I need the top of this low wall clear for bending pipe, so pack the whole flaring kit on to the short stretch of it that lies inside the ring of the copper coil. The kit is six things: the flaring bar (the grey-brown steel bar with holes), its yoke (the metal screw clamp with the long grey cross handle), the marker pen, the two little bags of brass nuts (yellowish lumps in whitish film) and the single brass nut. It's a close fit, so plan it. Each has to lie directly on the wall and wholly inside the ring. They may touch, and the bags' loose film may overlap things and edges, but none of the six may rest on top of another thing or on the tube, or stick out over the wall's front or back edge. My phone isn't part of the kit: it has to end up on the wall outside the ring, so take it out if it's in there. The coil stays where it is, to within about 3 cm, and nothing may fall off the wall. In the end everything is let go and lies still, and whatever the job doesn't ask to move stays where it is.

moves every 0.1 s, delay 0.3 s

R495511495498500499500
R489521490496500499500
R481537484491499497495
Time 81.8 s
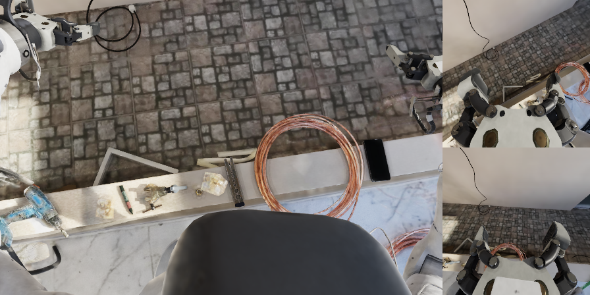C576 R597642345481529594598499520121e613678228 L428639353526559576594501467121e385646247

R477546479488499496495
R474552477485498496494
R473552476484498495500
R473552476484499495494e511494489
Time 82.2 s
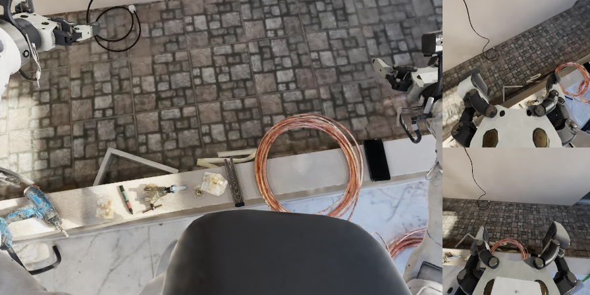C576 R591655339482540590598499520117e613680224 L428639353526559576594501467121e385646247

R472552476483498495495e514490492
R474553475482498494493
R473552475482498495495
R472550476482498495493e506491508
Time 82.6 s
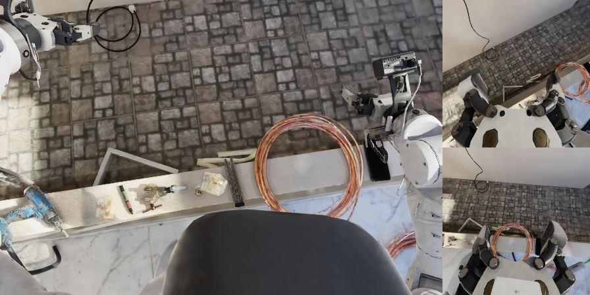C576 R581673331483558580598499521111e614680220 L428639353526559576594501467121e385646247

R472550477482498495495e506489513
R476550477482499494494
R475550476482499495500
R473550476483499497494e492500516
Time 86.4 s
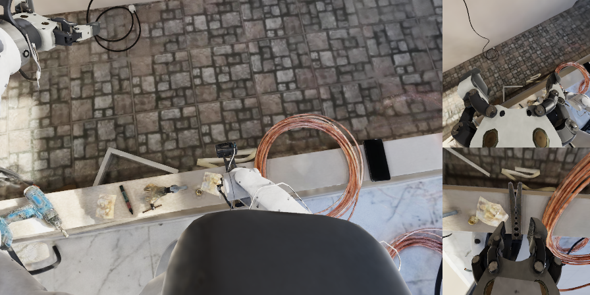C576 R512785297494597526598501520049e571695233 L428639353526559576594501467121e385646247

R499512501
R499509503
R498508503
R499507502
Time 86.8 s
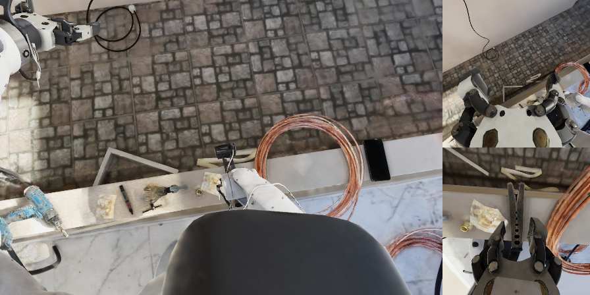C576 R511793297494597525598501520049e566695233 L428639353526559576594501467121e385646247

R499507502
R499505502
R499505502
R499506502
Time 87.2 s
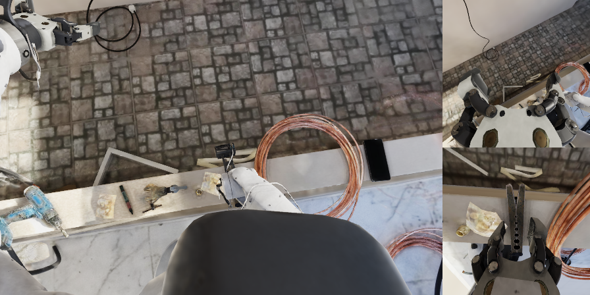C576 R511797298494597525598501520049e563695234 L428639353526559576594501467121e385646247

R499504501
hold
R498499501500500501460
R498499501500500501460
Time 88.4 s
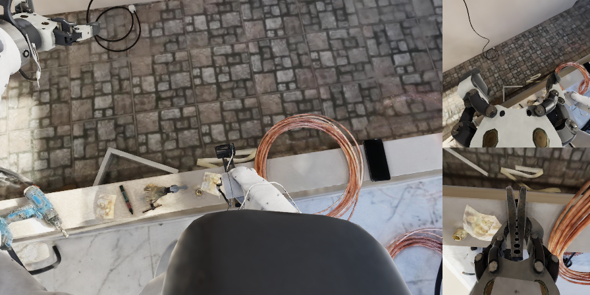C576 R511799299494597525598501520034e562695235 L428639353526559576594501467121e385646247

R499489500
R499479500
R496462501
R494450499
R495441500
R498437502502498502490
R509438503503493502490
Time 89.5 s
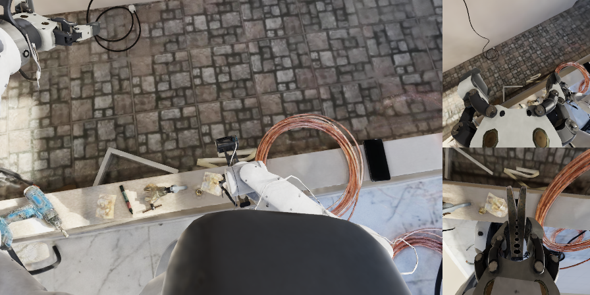C576 R514766296493597523597501526034e582692236 L428639353526559576594501467121e385646247

R555484502502476501490
R555500502501476500490
R554509502501476500490e539472490
R550518501501477500490e530476492
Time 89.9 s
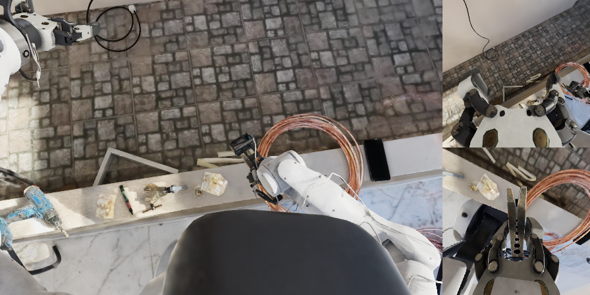C576 R534752295483597519580502560034e603682234 L428639353526559576594501467121e385646247

R551524501501476499490
R546529500500476499490
R545532500500477499490
R542537500500476500490
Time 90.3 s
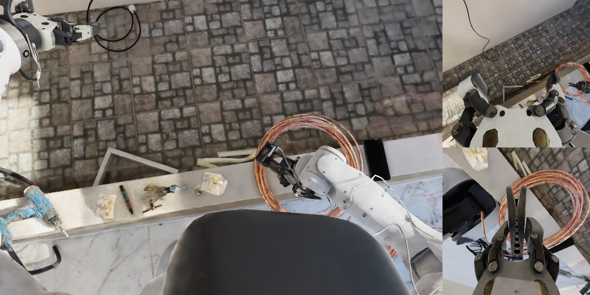C576 R554758294477596513552501585034e616674230 L428639353526559576594501467121e385646247

R542540500500476499490
R539541500499479499490
R536540500499480500490
R530534500500484500490
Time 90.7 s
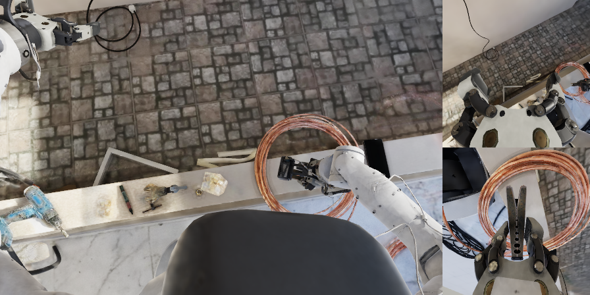C576 R571773293474597504517501599034e618671230 L428639353526559576594501467121e385646247

R526528500500488499490
R517519501500492500490e489498518
R512513501500495500490e491497516
R507505502
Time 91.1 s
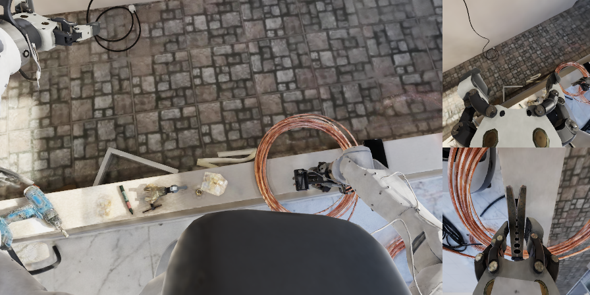C576 R584788291474597497492501600034e613673236 L428639353526559576594501467121e385646247

R503501502
R499499502
hold
hold
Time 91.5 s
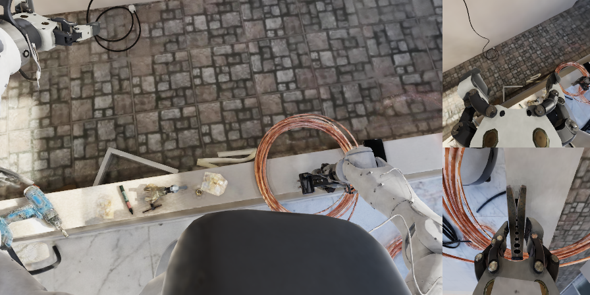C576 R587791291475597496488501599034e610673240 L428639353526559576594501467121e385646247

hold
R499506501
R499511502
R499510500
R500509498
R501509498
R500509498
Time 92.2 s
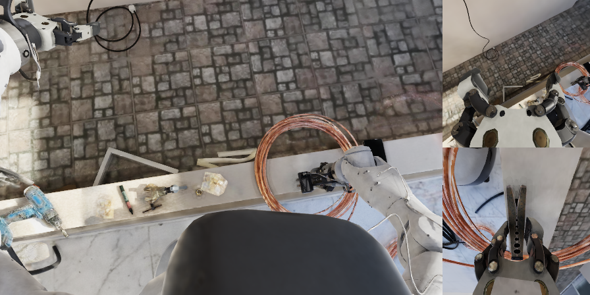C576 R587794293474597496488501599034e608674241 L428639353526559576594501467121e385646247

R500508498
R500508498e492501506
R500508498e492501507
R501504500
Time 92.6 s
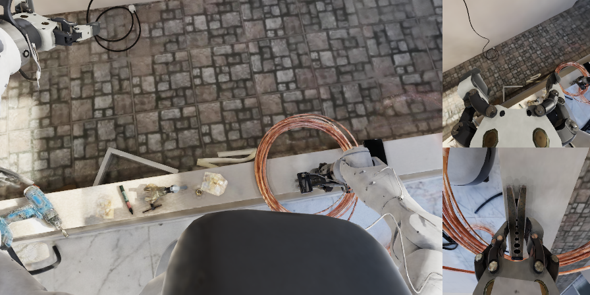C576 R587797293474597496488501599034e605675243 L428639353526559576594501467121e385646247

hold
R500500500500501500514
R500500500500501500510
R500500500500500500508
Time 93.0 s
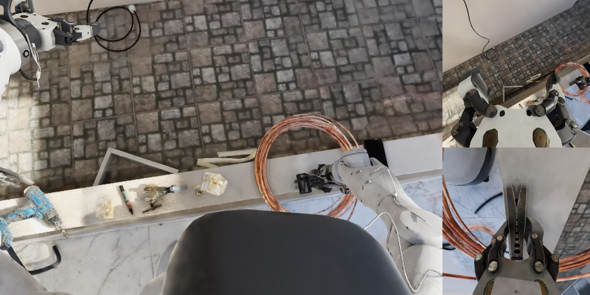C576 R587799292475597496488501599034e603676244 L428639353526559576594501467121e385646247

R501501498
R501501497
R501501497
R501501497
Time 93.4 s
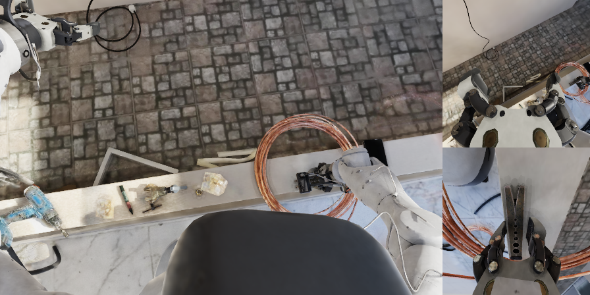C576 R587798293474597497488500599044e604676244 L428639353526559576594501467121e385646247

R500502497
R501502497
R501502497
R501502497
R501502497
R501502497
R501501498
R501501498
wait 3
R501491499
R501481500
R490465503500503501500
R478455503500504502500
R464451502501507504500
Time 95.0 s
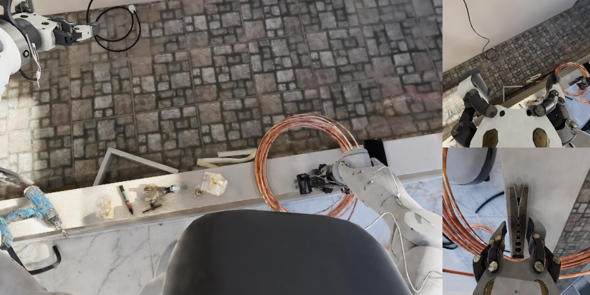C576 R588795291476597495488502599044e607673242 L428639353526559576594501467121e385646247

R459452501501510504500
R455454498500511504500e516484493
R455456498501511504500e512485497
R454458498501511503506
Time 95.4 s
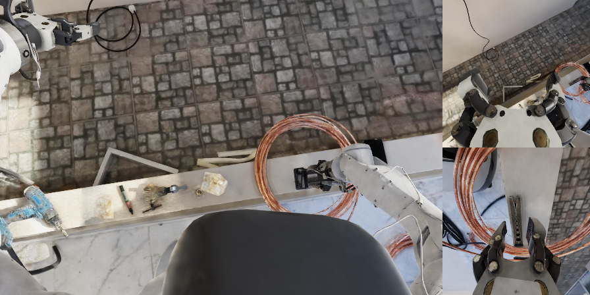C576 R579780292474597497497502600044e616667238 L428639353526559576594501467121e385646247

R452461497501512504506
R447466498501512504506
R445470497501513504500
R440481495501513505500
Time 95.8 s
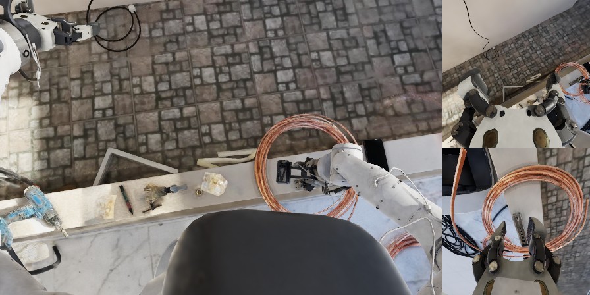C576 R561764291470595503516502599047e620664236 L428639353526559576594501467121e385646247

R438490494501513504500
R439504492500512504505
R439513493501512504505e464534504
R446527494501512503505e461536500
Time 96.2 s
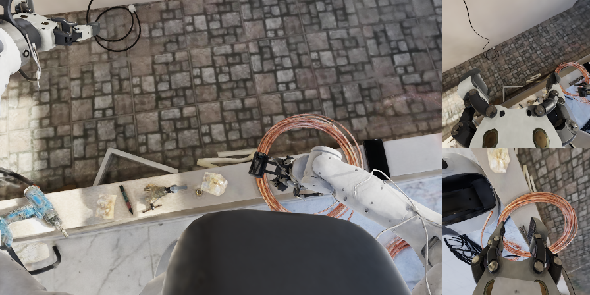C576 R536754292468594513538500592051e615669238 L428639353526559576594501467121e385646247

R449534492500512504500
R454539494500511503500
R457542494500510502500
R464539497500508502500
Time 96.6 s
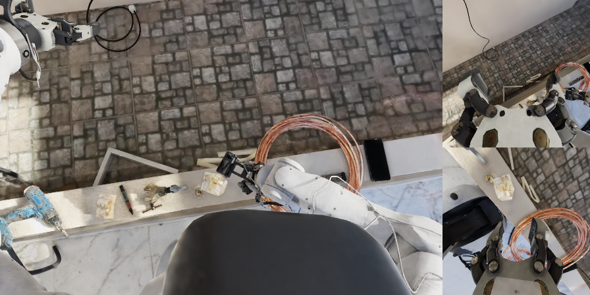C576 R516761292466592520553500585056e602679241 L428639353526559576594501467121e385646247

R469536498500506501500
R480529502500503500500
R486524503
R495513504
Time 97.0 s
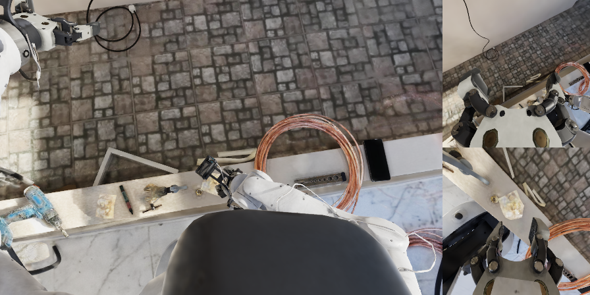C576 R499778292467591526564501577057e585688240 L428639353526559576594501467121e385646247

R498504501
hold
hold
R497508502
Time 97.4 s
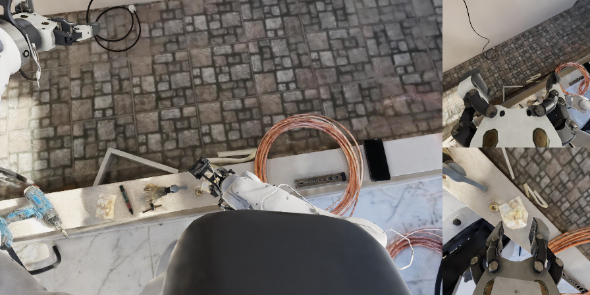C576 R496784292467591526565501576057e577691241 L428639353526559576594501467121e385646247

R495515503500498500500
R494520503500498500506
R494518505500499500506
R495516504
R497511503
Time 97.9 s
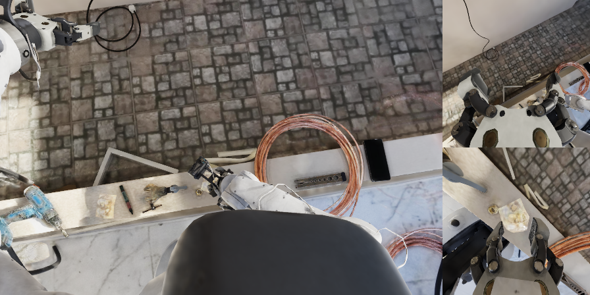C576 R494789294466590526563502578059e573691241 L428639353526559576594501467121e385646247

R498509502
R498508502
R497507502
R497507502
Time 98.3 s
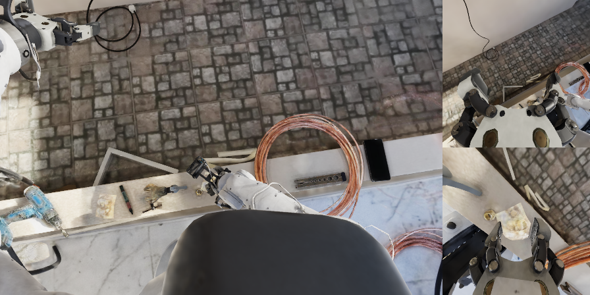C576 R492794295466591525563502578062e567691241 L428639353526559576594501467121e385646247

R498505501
R499505501
R498506501
R498504501
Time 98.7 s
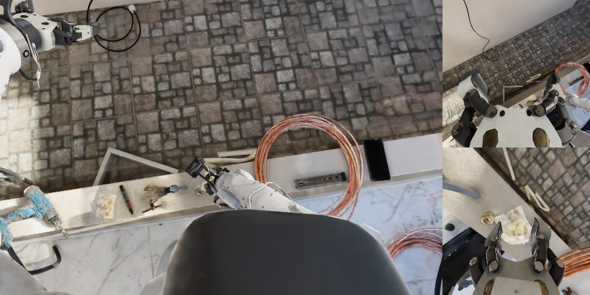C576 R491797296466591525563502578062e563691242 L428639353526559576594501467121e385646247

hold
R500500500500499500460
R500500500500499500460
R500500501500500500460
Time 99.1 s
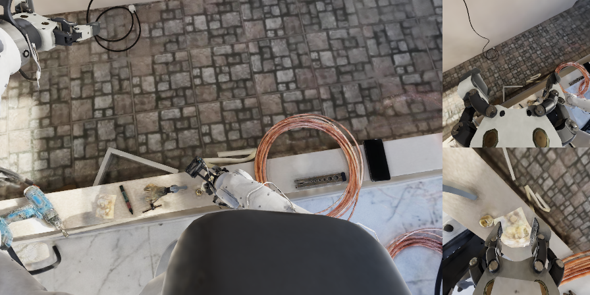C576 R491798296466591525563502578062e561691242 L428639353526559576594501467121e385646247

R500500501500500500460
R500500501500500500460
R500499501500500500460
R500499501
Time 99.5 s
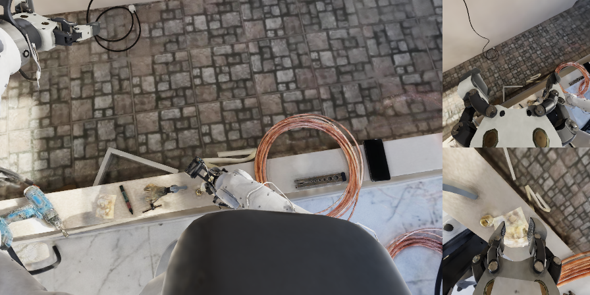C576 R491798296466591525562502578047e561691242 L428639353526559576594501467121e385646247

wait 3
R501490502
R502480502
R508464505501504501490
R514454506501507501490
R528455508500509501490
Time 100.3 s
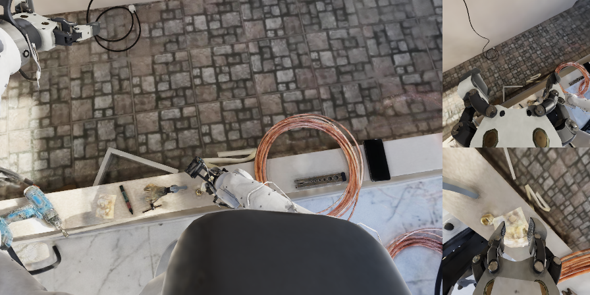C576 R492795296467591524562502578047e566691242 L428639353526559576594501467121e385646247

R539459509500511501490
R550466510501513501490
R550469509501513501490
R553476508500513500490
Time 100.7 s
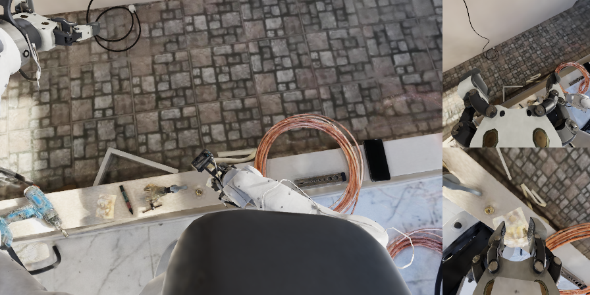C576 R503778298471591529572501569047e582689241 L428639353526559576594501467121e385646247

R555480509500514500490
R559489509500515500490e533493477
R559495508500514501490e529494475
R560505507500514500490
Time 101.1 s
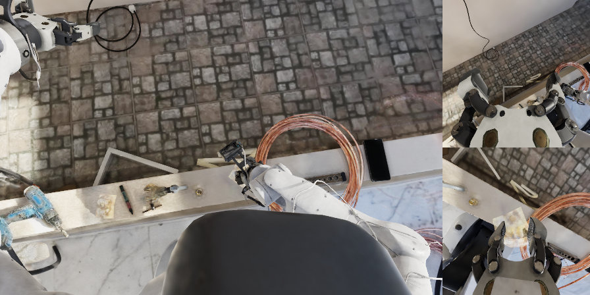C576 R524768301476591535584501554047e599685235 L428639353526559576594501467121e385646247

R559509508500515500490
R558516508500515500490
R559520508500514499490
R559523507499513499490
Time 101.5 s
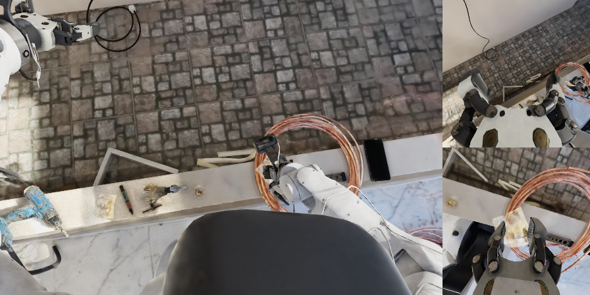C576 R547768304483591539593502536047e609682227 L428639353526559576594501467121e385646247

R558523508500512500490
R559524508500510500490
R558526507499508499490
R555526507500505499490
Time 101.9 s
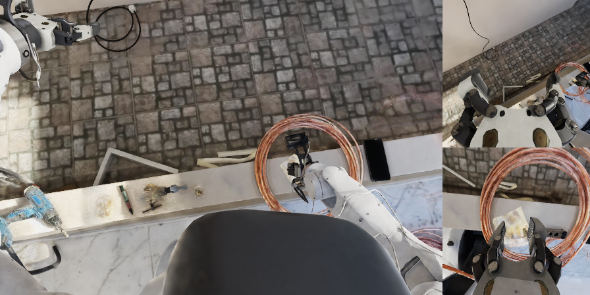C576 R570776307490590542598502519047e613680223 L428639353526559576594501467121e385646247

R551525507
R543521507
R536517507
R524512505
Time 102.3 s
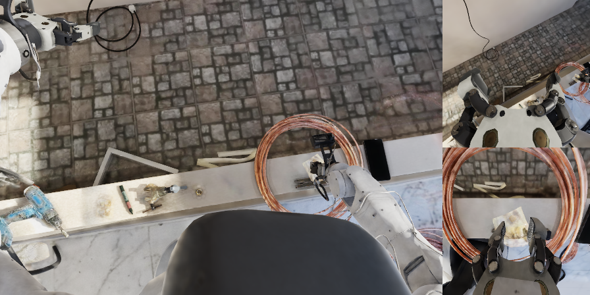C576 R591787308492591542599502514047e613680222 L428639353526559576594501467121e385646247

R518508504
R509504503
R503501502
hold
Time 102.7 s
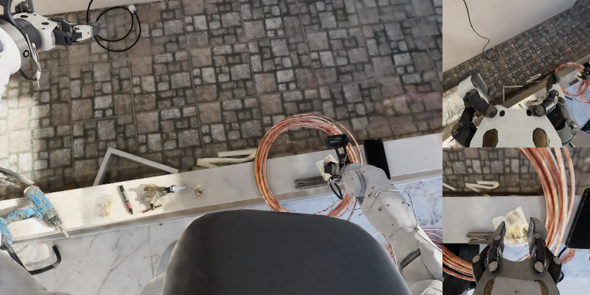C576 R601792310493591542599502512047e611681224 L428639353526559576594501467121e385646247

hold
R500504502
R500507502
R500508502
R500508502
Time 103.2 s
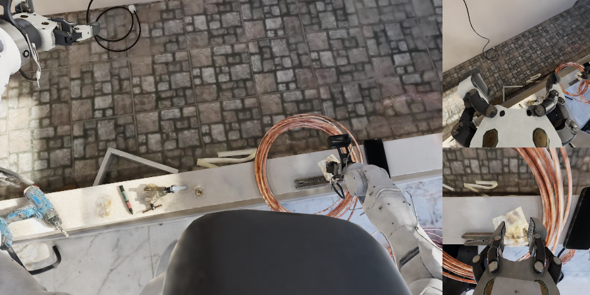C576 R603793310493591542599502512047e610682225 L428639353526559576594501467121e385646247

R500505502
R501505501
R501506501
R501506500
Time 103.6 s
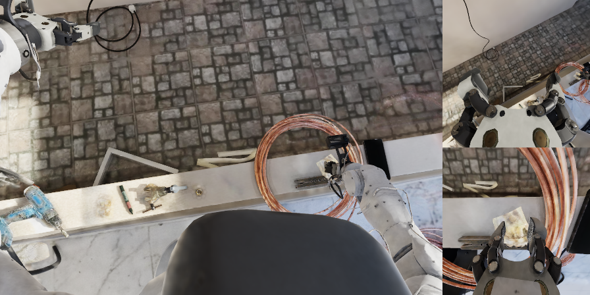C576 R602796311493591542599502512047e608683227 L428639353526559576594501467121e385646247

R501503500
hold
R500500501500500500514
R500500501500500500512
